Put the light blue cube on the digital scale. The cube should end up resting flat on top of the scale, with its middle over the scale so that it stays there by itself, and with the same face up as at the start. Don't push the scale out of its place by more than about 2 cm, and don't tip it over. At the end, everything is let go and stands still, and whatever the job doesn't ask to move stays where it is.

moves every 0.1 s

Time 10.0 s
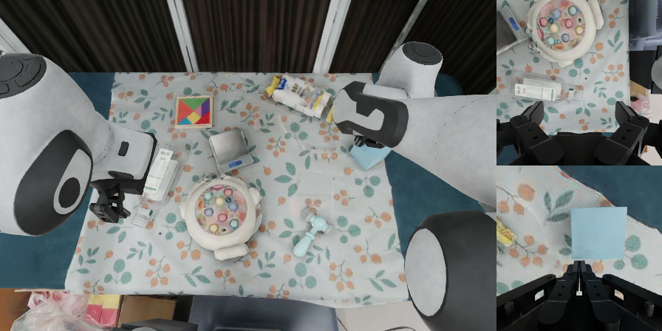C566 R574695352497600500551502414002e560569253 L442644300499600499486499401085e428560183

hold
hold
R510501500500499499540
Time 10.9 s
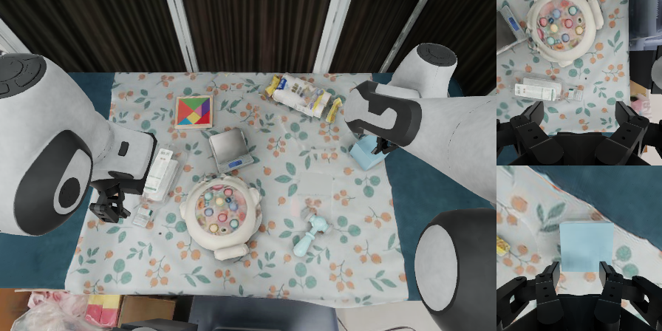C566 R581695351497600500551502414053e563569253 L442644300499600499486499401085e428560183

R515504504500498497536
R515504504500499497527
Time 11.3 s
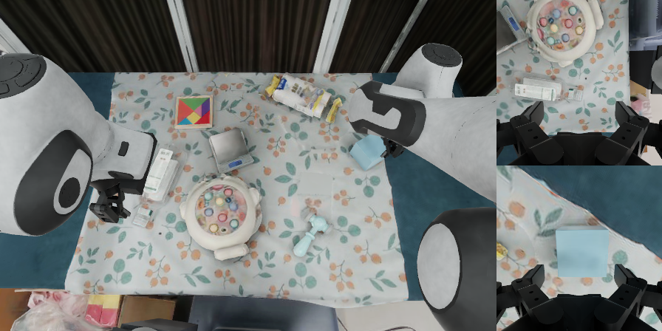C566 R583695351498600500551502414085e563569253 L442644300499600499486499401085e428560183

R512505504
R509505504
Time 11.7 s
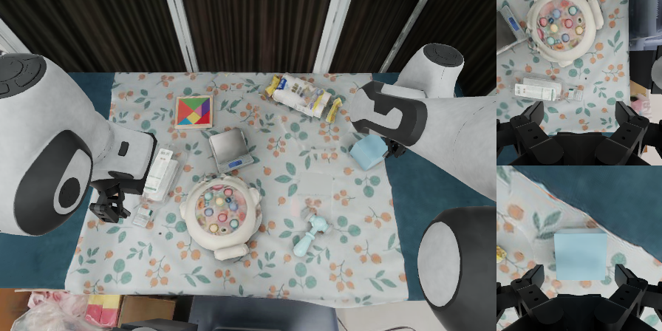C566 R584695351498600500551501414085e563569253 L442644300499600499486499401085e428560183

R507504504
R506504503
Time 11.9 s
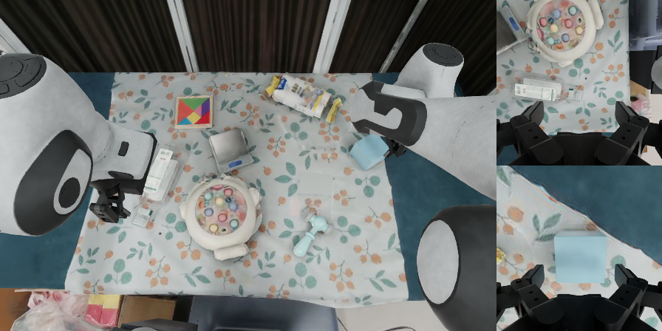C566 R585696352499600500552501415085e564569254 L442644300499600499486499401085e428560183

R503503502
R501502501
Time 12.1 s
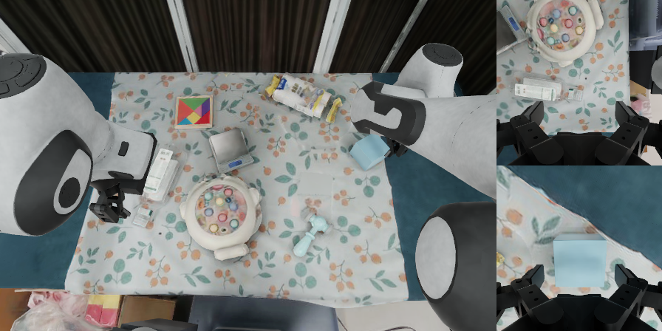C566 R586696352500600500552500415085e564570255 L442644300499600499486499401085e428560183

hold
hold
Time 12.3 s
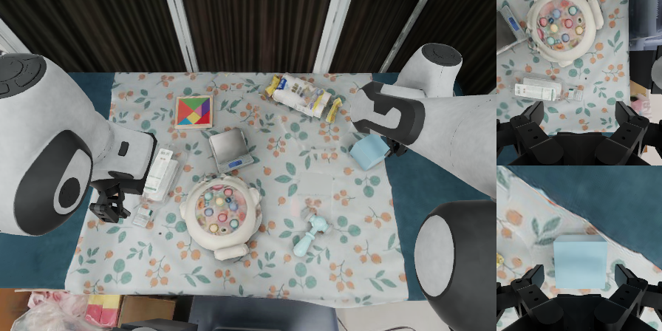C566 R586697353500600500552500415085e564570255 L442644300499600499486499401085e428560183

R498498499
R498498499
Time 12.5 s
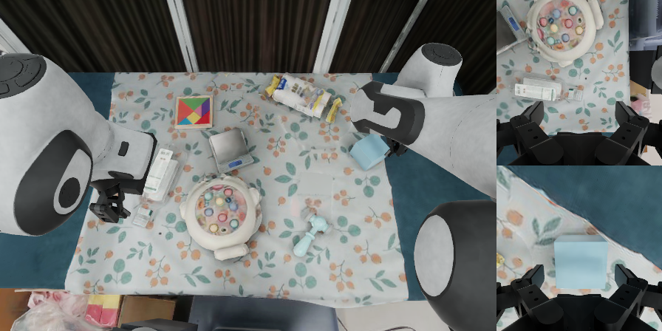C566 R586697353500600500552500415085e564570255 L442644300499600499486499401085e428560183

R498498498
R499499498
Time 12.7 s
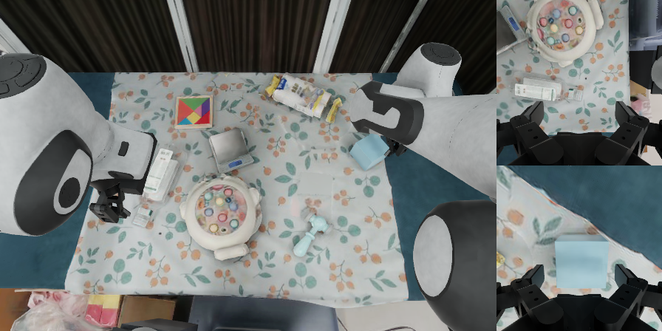C566 R586697353500600500553500415085e564570255 L442644300499600499486499401085e428560183

R500499498
R500499498
R500499498
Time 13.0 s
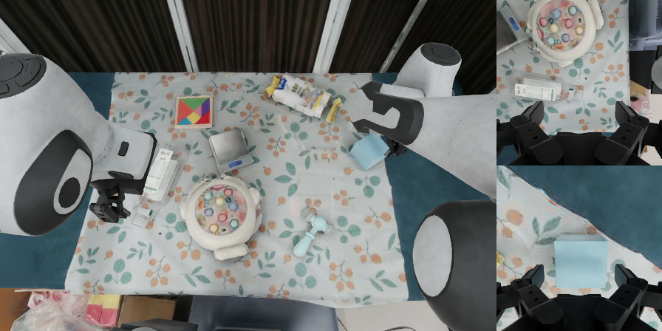C566 R586697353500600500552500415085e563570255 L442644300499600499486499401085e428560183

R499499498
R499499499
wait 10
R499510499
R499519500
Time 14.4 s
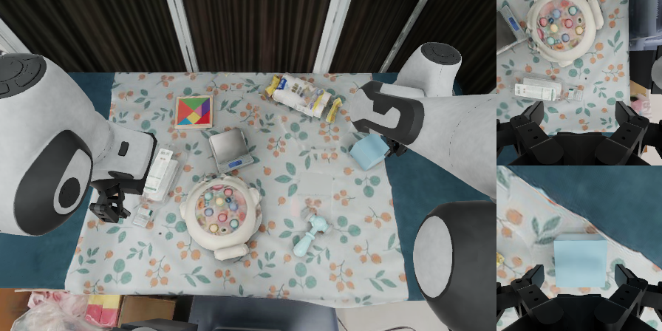C566 R586697352500600499552499415085e563570255 L442644300499600499486499401085e428560183

R499531501
R500541503
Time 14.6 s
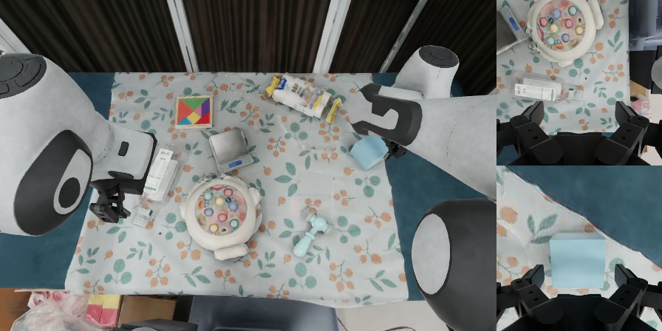C566 R586699351500600498552498415085e564571256 L442644300499600499486499401085e428560183

R500542506
R500539507
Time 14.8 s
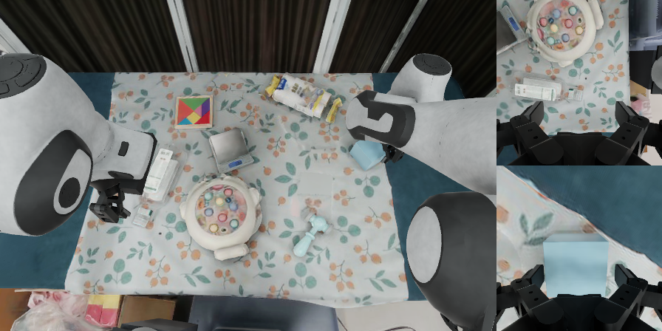C566 R586705351500600497552497415085e564573258 L442644300499600499486499401085e428560183

R500529509503500501460
R500521510503500501460
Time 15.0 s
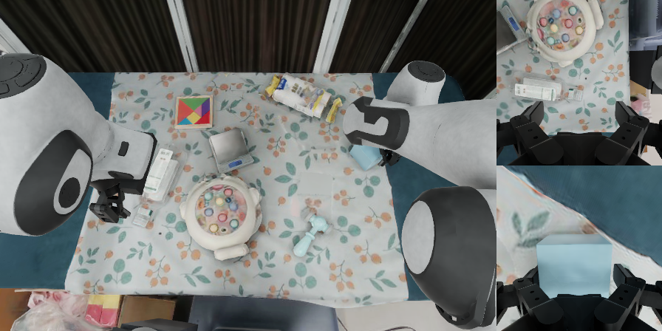C566 R586709350501600497552497415077e564575260 L442644300499600499486499401085e428560183

R500511511504500501460
R501506511504500501460
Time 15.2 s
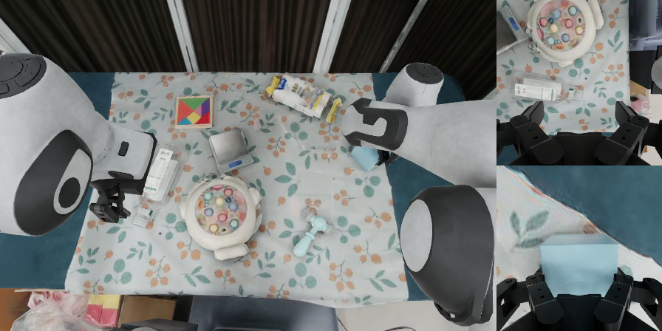C566 R585710350501600497553497415063e564575260 L442644300499600499486499401085e428560183

R501504511504500501460
R501503510503500501460
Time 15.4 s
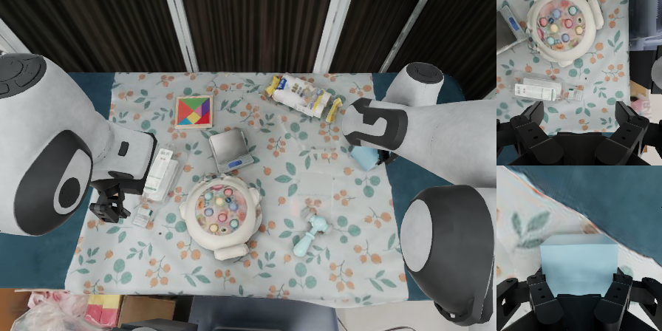C566 R585709351501600497553497415062e564575260 L442644300499600499486499401085e428560183

R500495509503500501460
R499487509503500501460
